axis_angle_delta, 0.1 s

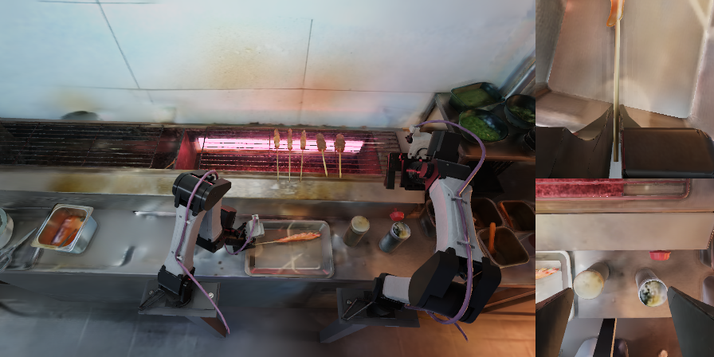R 311 -351 347, 63 1 -78, 1 -100 0, 87. L 213 97 34, 17 -76 -62, -97 -23 2, 5. Camera -176 30 1063, 56 2 -83, 4 -100 0

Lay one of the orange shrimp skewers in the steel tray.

right rotation: 0.42 0.90 0.07 0.1; gripper: 8.7
left position: 0.6 -0.8 -0.4; rotation: -0.94 -0.23 -0.26 1.7; gripper: 0.0
